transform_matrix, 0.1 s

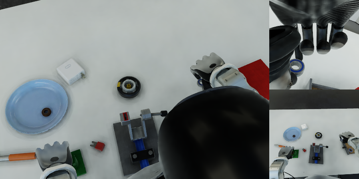R 306 -198 59, 0 -6 -100, -100 -8 0, 25, tips -5 -72 135, -6 -110 134, 5 -76 88, 19 -80 85, 30 -85 75. L 191 204 43, 0 -1 -100, 100 9 0, 38, tips -4 71 136, -5 123 135, 7 79 84, 22 81 85, 36 82 77. Camera -32 94 714, 48 -14 -86, -27 -96 0
right matrix: 0.084 -0.996 0.002 0.306 -0.994 -0.084 -0.064 -0.198 0.064 0.004 -0.998 0.059; gripper: 0.025; thumb: -0.005 -0.072 0.135; index: -0.006 -0.110 0.134; middle: 0.005 -0.076 0.088; ring: 0.019 -0.080 0.085; little: 0.030 -0.085 0.075
left matrix: -0.088 0.996 -0.001 0.191 0.996 0.088 -0.012 0.204 -0.012 -0.002 -1.000 0.043; gripper: 0.038; thumb: -0.004 0.071 0.136; index: -0.005 0.123 0.135; middle: 0.007 0.079 0.084; ring: 0.022 0.081 0.085; little: 0.036 0.082 0.077

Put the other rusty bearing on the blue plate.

right matrix: 0.313 -0.949 0.026 0.324 -0.947 -0.314 -0.069 -0.141 0.074 -0.003 -0.997 0.058; gripper: 0.000; index: -0.006 -0.111 0.134
left matrix: -0.087 0.996 -0.001 0.191 0.996 0.087 -0.003 0.204 -0.003 -0.001 -1.000 0.041; gripper: 0.000; thumb: -0.002 0.078 0.134; index: -0.004 0.114 0.134
